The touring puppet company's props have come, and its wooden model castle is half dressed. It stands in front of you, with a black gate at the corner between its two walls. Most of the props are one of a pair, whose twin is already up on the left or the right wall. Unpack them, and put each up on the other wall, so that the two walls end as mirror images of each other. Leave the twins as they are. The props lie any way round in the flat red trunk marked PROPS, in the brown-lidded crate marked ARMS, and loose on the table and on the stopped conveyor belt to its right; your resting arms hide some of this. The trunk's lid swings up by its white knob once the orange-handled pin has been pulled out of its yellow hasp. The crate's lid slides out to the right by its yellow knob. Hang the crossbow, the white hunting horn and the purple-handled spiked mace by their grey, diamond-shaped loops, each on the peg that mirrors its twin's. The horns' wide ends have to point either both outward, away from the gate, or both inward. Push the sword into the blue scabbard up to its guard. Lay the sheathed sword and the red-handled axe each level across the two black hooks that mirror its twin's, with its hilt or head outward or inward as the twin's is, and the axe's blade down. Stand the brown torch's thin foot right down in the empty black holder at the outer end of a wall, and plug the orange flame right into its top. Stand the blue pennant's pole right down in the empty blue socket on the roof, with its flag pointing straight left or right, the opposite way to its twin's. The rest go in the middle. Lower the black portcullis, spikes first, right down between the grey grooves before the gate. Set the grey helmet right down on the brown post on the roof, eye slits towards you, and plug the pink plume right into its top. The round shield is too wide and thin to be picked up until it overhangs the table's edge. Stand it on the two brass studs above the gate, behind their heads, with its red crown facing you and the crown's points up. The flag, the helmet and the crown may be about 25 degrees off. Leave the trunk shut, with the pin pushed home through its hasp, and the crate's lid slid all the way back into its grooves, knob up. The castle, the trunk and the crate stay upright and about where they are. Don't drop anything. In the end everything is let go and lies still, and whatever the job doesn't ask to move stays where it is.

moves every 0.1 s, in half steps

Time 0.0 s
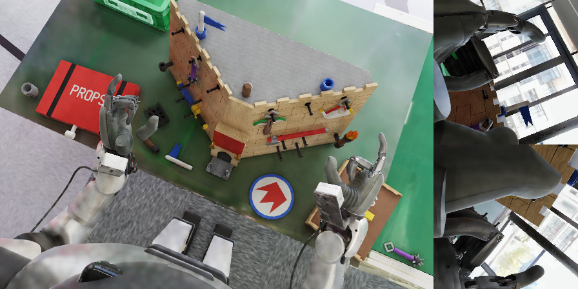C576 R564664289444503583577466554095e547698186 L462654309591476532540568438093e401694234

R511512494494498496500 L498514501499502509500
R521526489491498492500 L496528501498502518500
R540546476483498487500 L491552503495502535500
R550564468475494483500 L489568504493504547500
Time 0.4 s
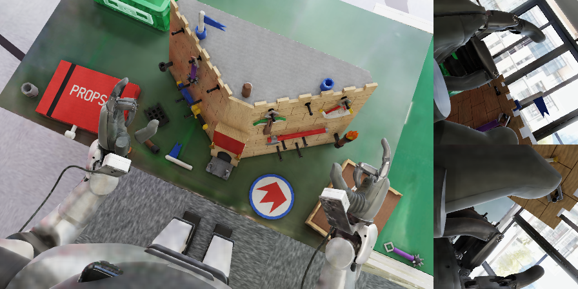C576 R569671286442514580573466559095e553697181 L462662310595494531526572436093e394693234

R564576459471494478492 L483584506491506556488e430486498
R570582457468494475492 L483592506491506560488e429482503
R573584454464492474487 L479594507491504562483
R573584454464492476490 L480594505492506564488
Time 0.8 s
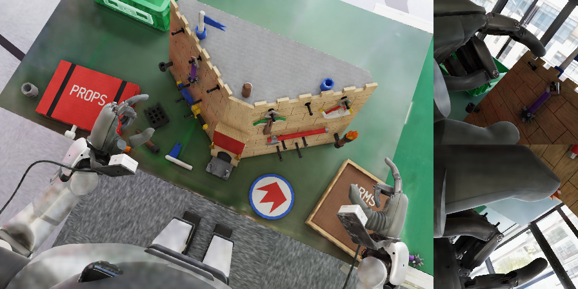C576 R583688277443542570564469571080e567692171 L459681311589537526490571431072e380690236

R574582452464494476486 L478594503491506562483
R574582452464494476490 L478592503491506562488
R574580450463492477486 L480594503491506562483
R574580450463492477490 L482592502491506562487
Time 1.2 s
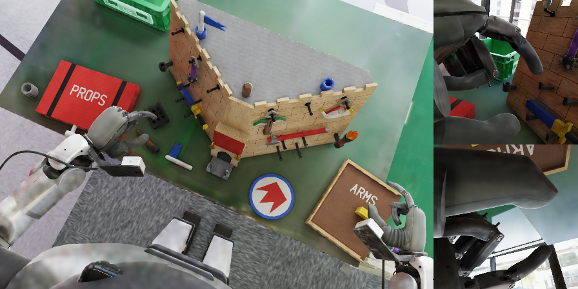C576 R598705267449568552555479581058e579684166 L455701311563575518457554427045e370685241

R575578447463494477486 L482590502491506562484
R573578448463494477489e559452495 L482588502493508561489
R571574448463492477485e559452501 L482588502493506561500
R572574446460492476490 L482588502493506561500
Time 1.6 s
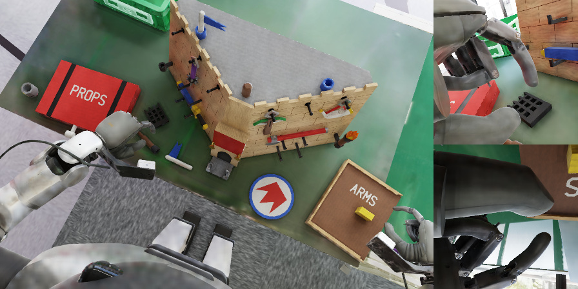C576 R613721256460587528548494588036e590676166 L450721311523597511436524427030e369684249

R572574444460494476490 L486576503495506553500
R570572445460496476493 L489564504496504546500
R568572445460496476500 L494542502498502532500
R567572443460494476500 L500526500498502520500
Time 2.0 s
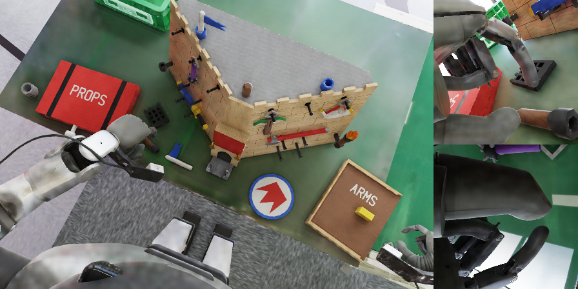C576 R628738243477597498545512589026e596672170 L448733312494599508430502429030e372685255

R557564451463496479500e524484538 L501512502499500509500
R548554461468498481500e520486540 L502504499
R533538472476496485500
R520526485484498491500
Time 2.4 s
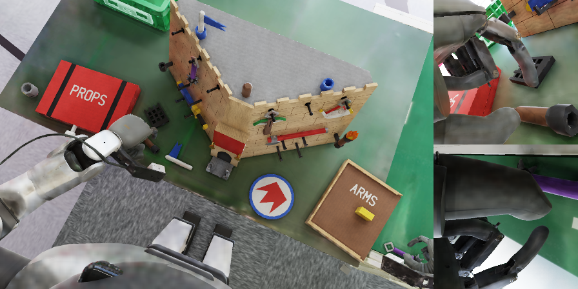C576 R636748235489597477545525586026e599670177 L448734312492599508430500429030e373685256

R509514495494500496500
R502504499
hold
hold
L498514501
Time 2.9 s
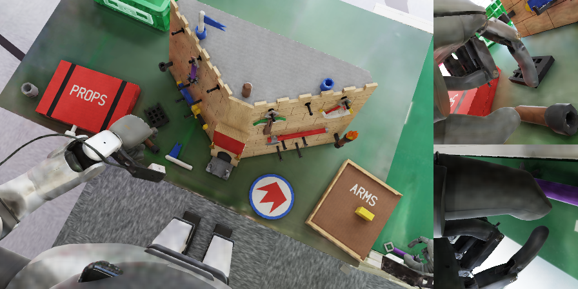C576 R637749235491597476545526585026e599671178 L448734312492599508430500428030e374685256

L497526503
L496532501
L497534503
L497528503
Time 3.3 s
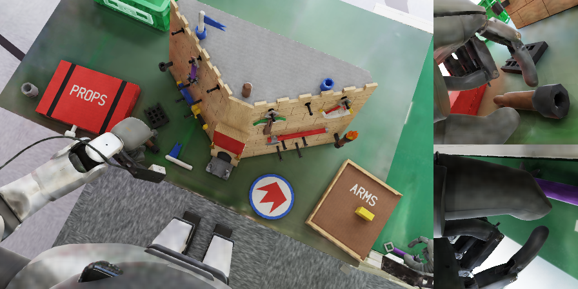C576 R637749235491597476545526585026e599671178 L447741312491599508430500428030e375686256

L499522503
L502512506502502499492
L504508505500502500492
L501506502498500501478
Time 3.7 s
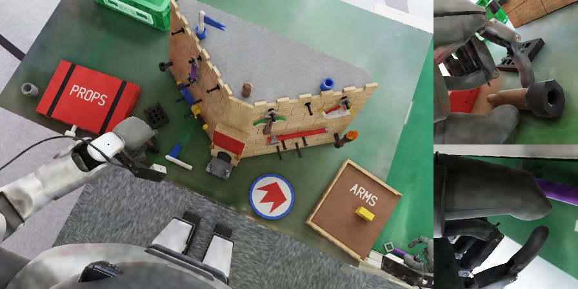C576 R637749235491597476545526585026e599671178 L447743313492599509430501429018e376686256

L500504500498500501480
L499502498500500500490
L499502498500500500490
L499502498498500501490
L499484498
L500468500
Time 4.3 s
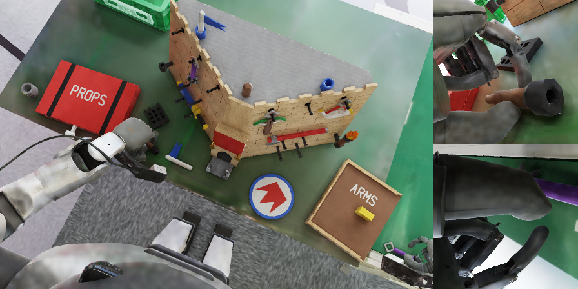C576 R637749235491597476545526585026e599671178 L448741312491599507430499429014e375686256

L497462505
L497464505
L497480503
L497492505
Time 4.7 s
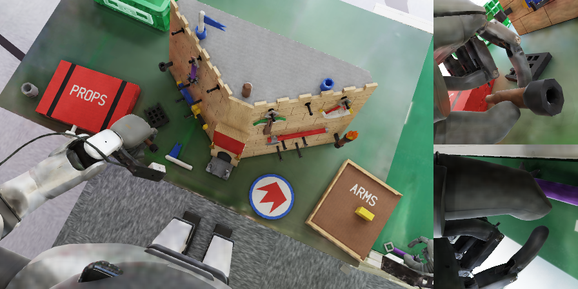C576 R637749235491597476545526585026e599671178 L448736313492599508429500429014e374685257

L495498504
L497498503
L497498503
L497498503
L497498503
L497498503
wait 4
L502494512499494492490
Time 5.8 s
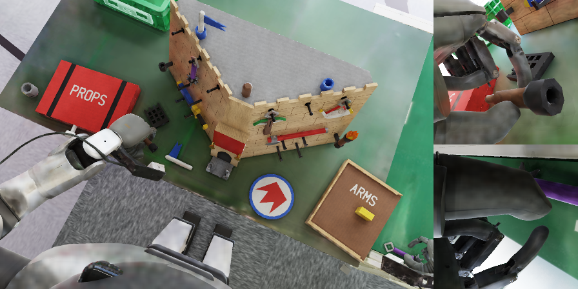C576 R637749235491597476545526585026e599671178 L447735313493599508430500428014e374685257

L506486525498490482490
L510474543495482468490
L513466557492476458490
L513460570492470452490
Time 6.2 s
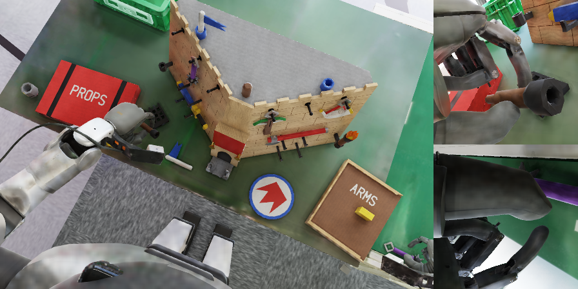C576 R637749235491597476545526585026e599671178 L449729323517598504443513419014e377686256

L516454577490468446490
L516452577492468444490
L514452578492466444490
L515456575492466444490
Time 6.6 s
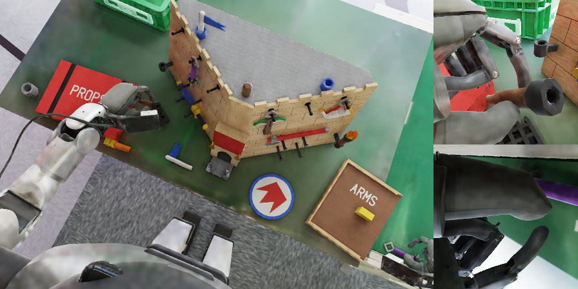C576 R637749235491597476545526585026e599671178 L452720339554584506472524407014e386690257

L516454577493468443490
L515454575492468444490
L515454575492466444490
L516458571492468444490
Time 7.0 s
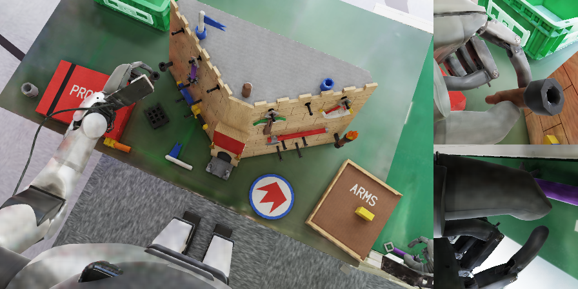C576 R637749235491597476545526585026e599671178 L454711354581557518506523403014e399691260

L517464568492470446490
L515474558493472454490
L515480545493476460490
L512490534493482467490
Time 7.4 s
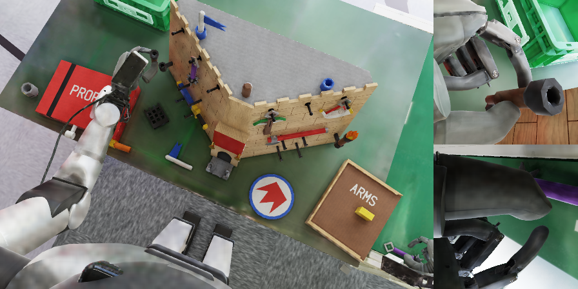C576 R637749235491597476545526585026e599671178 L456706365590530532530512405014e412690265

L510496530494484470490
L509500520495486479490
L509500514497490484490
L506500506499494490490
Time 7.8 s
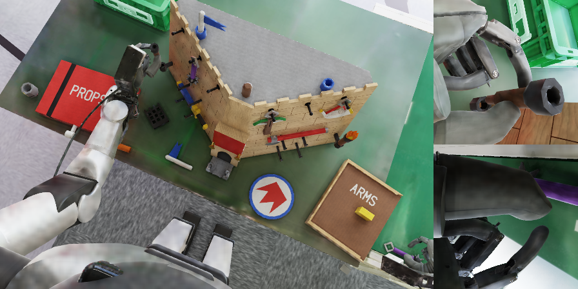C576 R637749235491597476545526585026e599671178 L457706369590519539539504408014e417688268

L505500503
hold
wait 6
L499502498
L501506497
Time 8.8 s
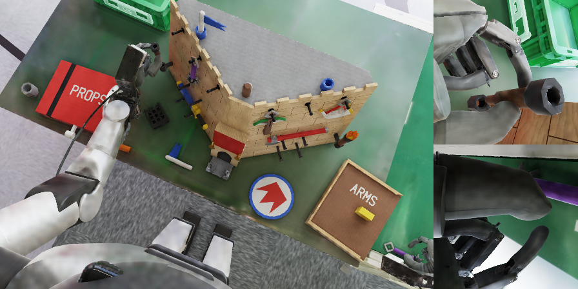C576 R637749235491597476545526585026e599671178 L458707369590517540540504408014e418688268

L503508497498498501490
L503508497
L501508497
L499510498
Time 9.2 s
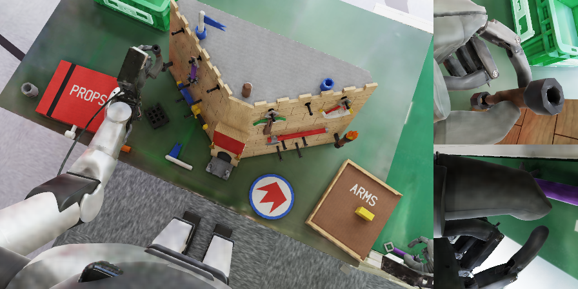C576 R637749235491597476545526585026e599671178 L458708368590517540541503409014e419688268

L500510500
L501506502
L499506503e487500506
L498506501e485500507
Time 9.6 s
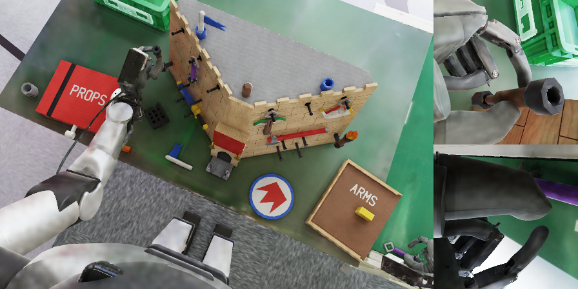C576 R637749235491597476545526585026e599671178 L458710368590517541541502409014e418687269

L499506498
L500506500
L498508501
L498508501
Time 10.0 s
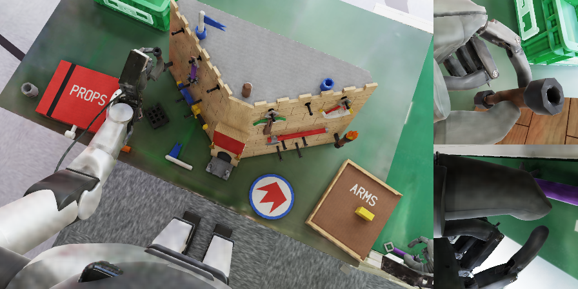C576 R637749235491597476545526585026e599671178 L458711368590517540541503409014e418687270

L498506501
L498508501
L498508501
L498508501
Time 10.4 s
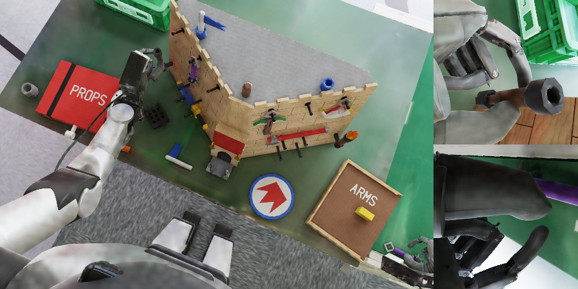C576 R637749235491597476545526585026e599671178 L458712368590517540541503409014e418687271

L498510501
L498508501
L498506501
L498508501
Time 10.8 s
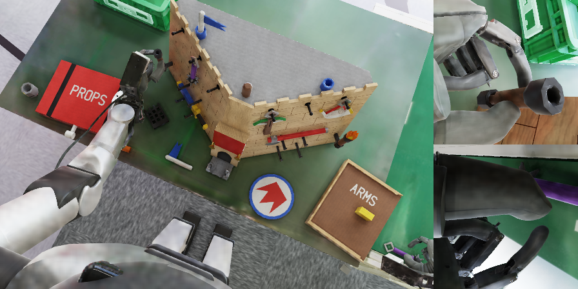C576 R637749235491597476545526585026e599671178 L458714368590517541541503409014e418686272

L498510501
L498510501
L498506501
L498506501
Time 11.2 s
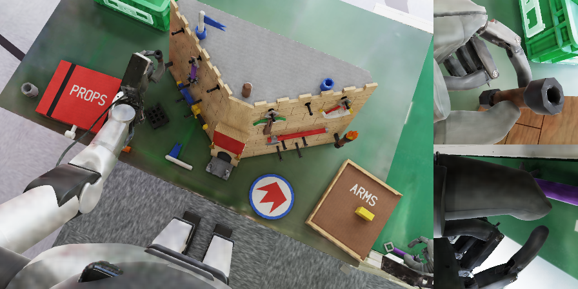C576 R637749235491597476545526585026e599671178 L458715368590517541541503409014e419685273

L498508501
L498510501
L498508501
L498504501
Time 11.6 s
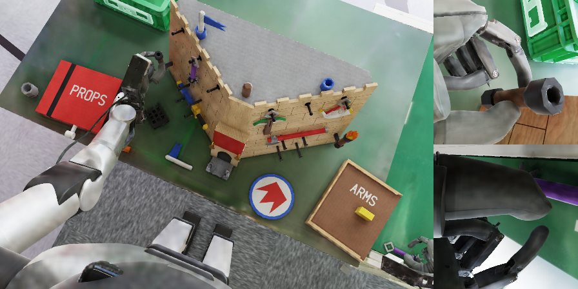C576 R637749235491597476545526585026e599671178 L458716368590517541541503409014e419685274

Le489500504
Le489500504
hold
hold
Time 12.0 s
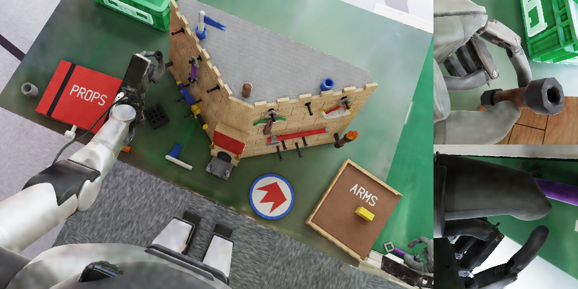C576 R637749235491597476545526585026e599671178 L458716368590517541541503409014e418685275

hold
R497510497 L497502499501500502522
R494522494 L500502500501500502522
R491530492 L501500496500500500513
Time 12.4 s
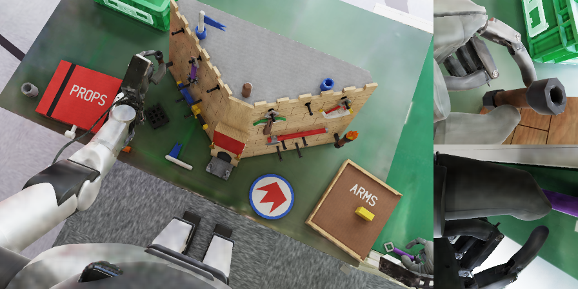C576 R636752234491597476545526585026e598672179 L458717368590518541541503409026e417685274

R494530494 L500498494
R496526495 L485498486
R497520497 L468494481
R499512503500500500492 L464496481501502504500
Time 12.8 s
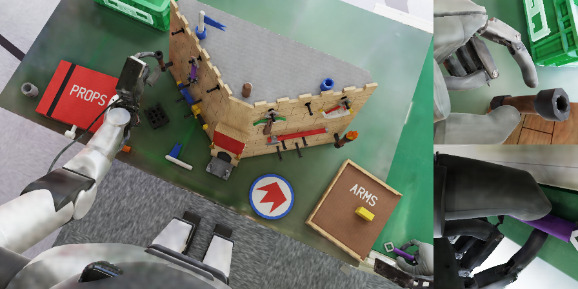C576 R635757233491597476545526585024e596674183 L454715366590518541541503409027e414688270

R502506506498500501492 L469496483501502508500
R501504504498498501481 L478496484504506518500
R501500504500498500484 L486498484507512527500
R499500503500500500492 L487500481507514533500
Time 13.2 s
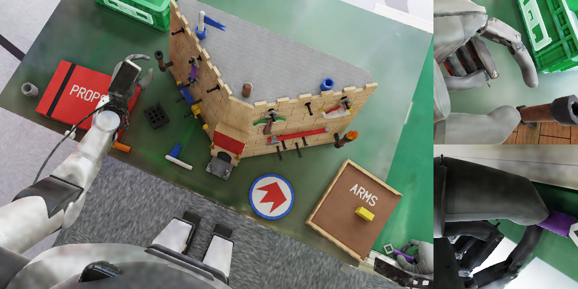C576 R635758233491596475545526586012e596675186 L450715363588530537535512407027e406690265

R499500503500500500492e508492499 L486500477508516537500
R500500500500500500492e509490501 L483506470510520543506
R503500497 L482512466512522547506
R503482497 L482520460512524555510
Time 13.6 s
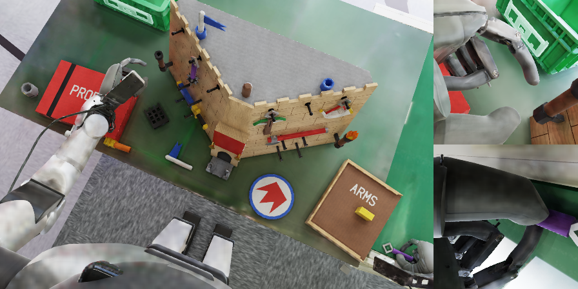C576 R635757234490596476545526586012e598673185 L447716357578555528514528405033e395690263

R501466497 L485524455514528559509
R503462497 L490526453514530559512
R501466497 L495528453514530559509
R501480497 L499528454513530557511
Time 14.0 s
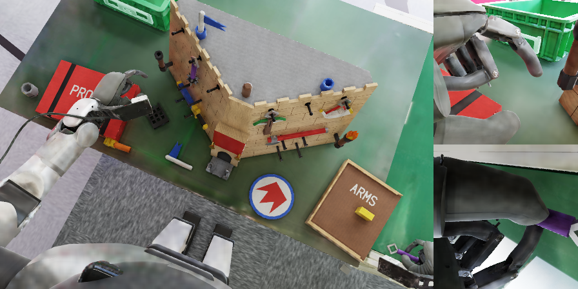C576 R635750234491596475545526586012e600669178 L445722347553582521480536409046e382687262

R501494497 L501528453513530557509
L504528454515532558512
L504528454515532558509
L507528458515532556509
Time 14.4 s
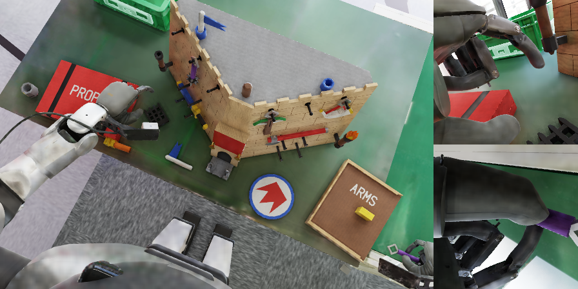C576 R635750233491596475545526586012e601668177 L445728338518596522445529421058e375683265

Re508490504 L510526461517532556507
Re508490504 L512522466518528553500
R504498501 L515518470517528551500
R503498503 L520514478516524547500
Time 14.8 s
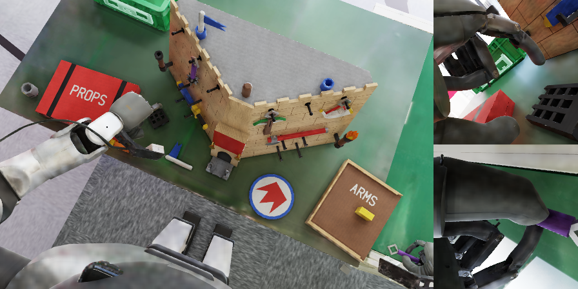C576 R635750233491596475545526585012e602667177 L447734331486593533423510438061e375681270

L523508488516522541500
L523502494511516526500e517484543
L518500498506510517500e512480540
L504496505506504511500
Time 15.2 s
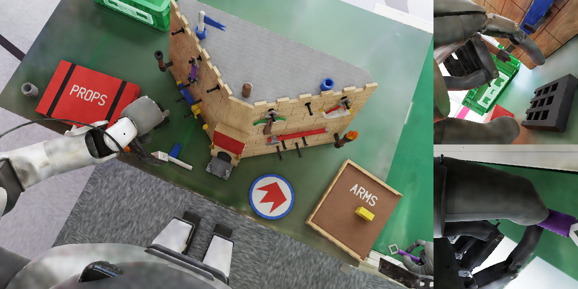C576 R635750233491596475545526585012e602667177 L451735329473587542416499446061e378678276

L503496503
hold
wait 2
R497486510508504506492
R496470520516506511492
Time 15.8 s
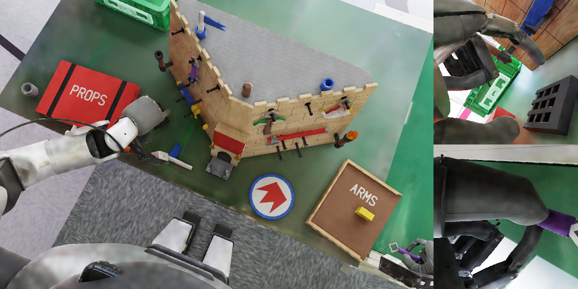C576 R635748235487597479546524586012e602667177 L451735330472586542416499446061e378678277

R491446535530510519492
R485428549540514524492
R467428560540514524492
R452432565538514525492
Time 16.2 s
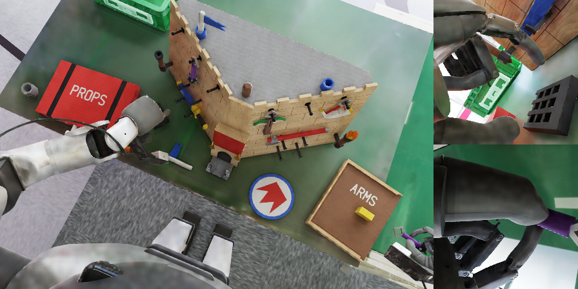C576 R630734247470595509551509585012e601666173 L451735330472586542416499446061e378678277

R437438570536516524492
R428442573535516522492
R414446571533516523492
R414448569529516522492
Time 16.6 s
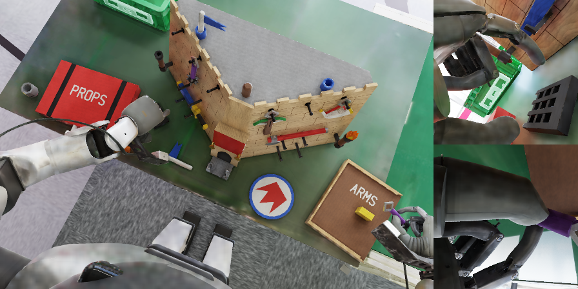C576 R615722262458584536562497579012e597670169 L451735330472586542416499446061e378678277

R409448569529516522492
R409446567529518522492
R405448564525518523492
R407446563525518523492
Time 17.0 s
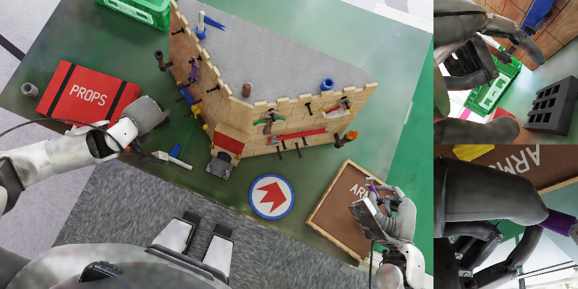C576 R596711276453568556572493569011e589679170 L451735330472586542416499446061e378678277

R405444562525518523492
R402442561523518524492
R404442560523518524492
R404440560523518524492
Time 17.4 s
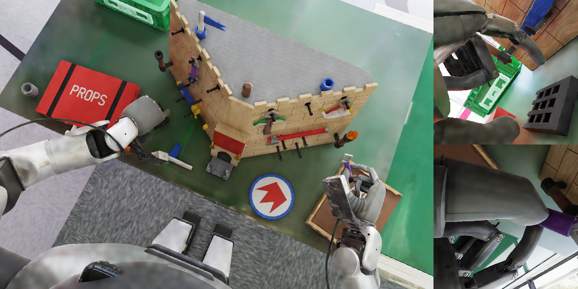C576 R577700289452549573582496557011e574689177 L451735330472586542416499446061e378678277

R404440560521518525493
R406438559520520527493e369546563
R417444554517520526493e360536560
R429454547515520526493
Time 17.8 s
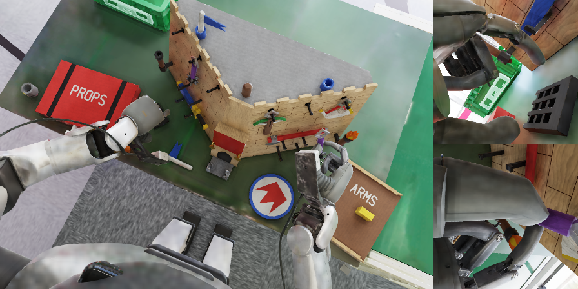C576 R558688301457531585590504544011e552697189 L451735330472586542416499446061e378678277

R455472534508514518493
R469482525506508513493e422498531
R489492512503506508493e444498515
hold
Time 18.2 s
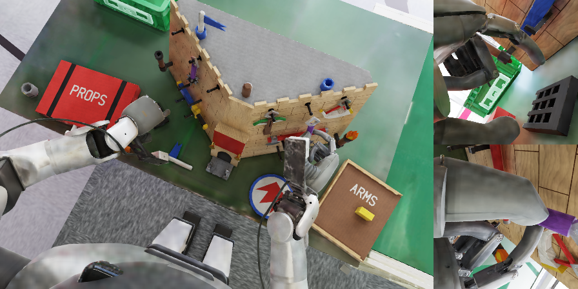C576 R553684305459524588591509540011e539697195 L451735330472586542416499446061e378678277

R504504499
hold
hold
R502502499
R502502499
R501502497
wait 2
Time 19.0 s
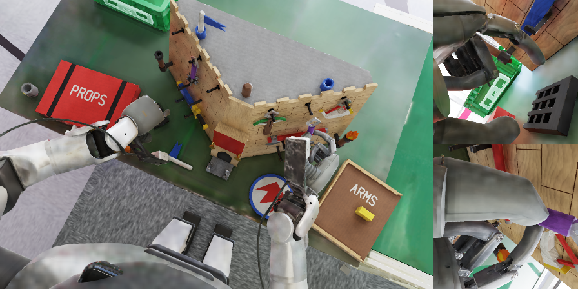C576 R553684305460524588592510539011e539697195 L451735330472586542416499446062e378678277

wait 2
R502500506504494501493
R501498510509490501493
R504500518506490500493
R501500521504494499493e496498518
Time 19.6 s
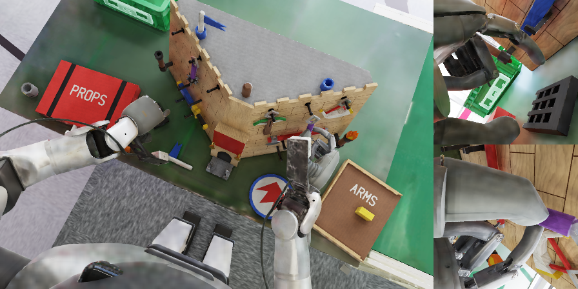C576 R553685307454520587589509545011e540697197 L451735330472586542416499446062e378678277

R499500523e487496523
R494502527
R496502525
R497500522
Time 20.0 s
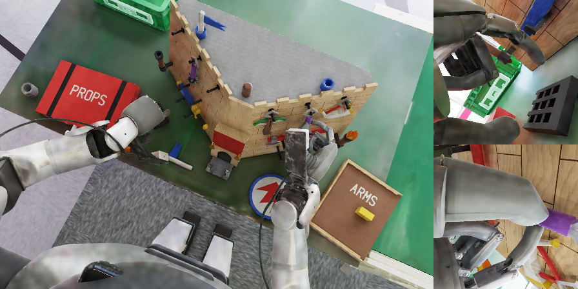C576 R552686312454520586589509545011e539697201 L451735330472586542416499446062e378678277

R498502513
R500506506
R501504504
R501500502
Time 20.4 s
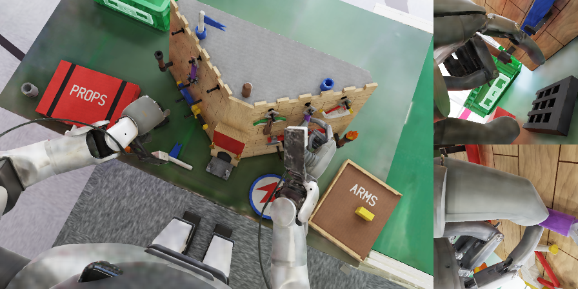C576 R552687313454520586589508545011e538696202 L451735330472586542416499446062e378678277

hold
hold
R501498502502500499523 L496510506500504500500
R501498502502500499523 L494520513499506498500
R497498499501500502514 L487526517500506500500
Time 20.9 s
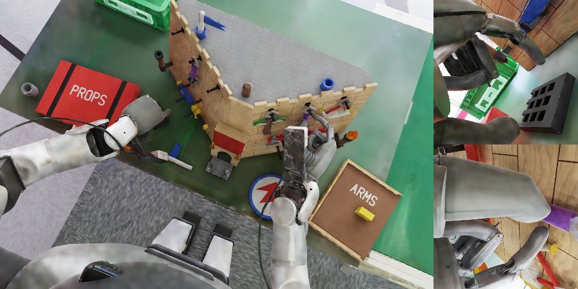C576 R552686313454520587589508545025e538696202 L451737331474587543414500448062e378678277

R494498494 L485528518e501486521
R504496480 L488524515e501486523
R512494468 L490516514
R518494466 L497510510500502500492
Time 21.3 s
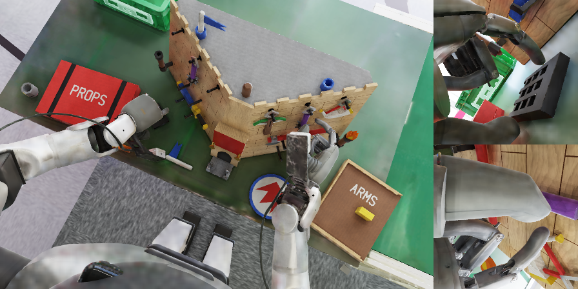C576 R553685309454519587589508545026e539697198 L449741334474586544414500449062e379676280

R518496471 L502506506498502501492
R509498484 L503502503500500500460
R503502495 L501502502500500500460
L498502501500500500460
